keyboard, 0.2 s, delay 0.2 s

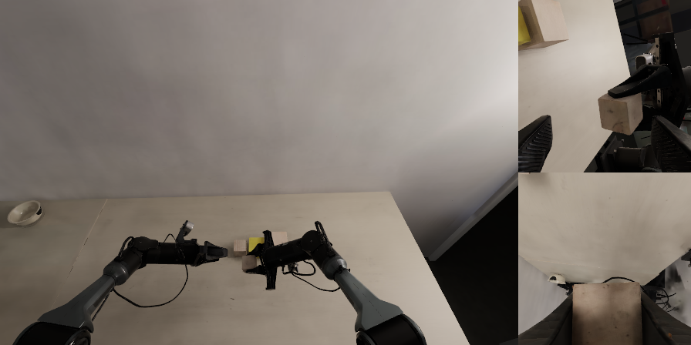R -32 724 330, -78 62 6, 4 14 -99, 40. L -127 698 347, 90 41 16, 44 -86 -25, 74. Camera 950, -1 71 70, 100 1 0

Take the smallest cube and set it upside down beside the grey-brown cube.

R> a5 r12 s2 k4 e5 j5 x40 L> a2 r13 s11 k5 q4 l2 x1
